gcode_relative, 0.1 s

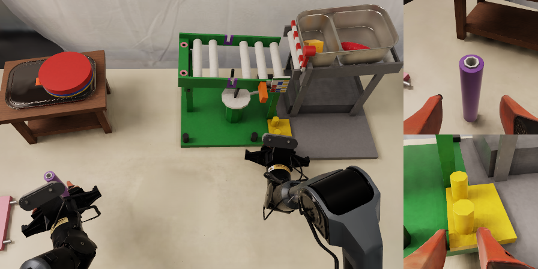R 453 -219 31, 89 -14 -44, -16 -99 1, 29. L 280 310 127, 74 46 -50, 52 -85 0, 51. Camera -2 -8 849, 51 -1 -86, -2 -100 0

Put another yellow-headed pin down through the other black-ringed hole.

T1 G91 G1 X-12.7 Y-8.4 Z5.9 A-0.3 B0.7 C1.0 S34.4
T2 G91 G1 X0.0 Y0.0 Z0.0 A0.0 B0.0 C0.0 S51.7
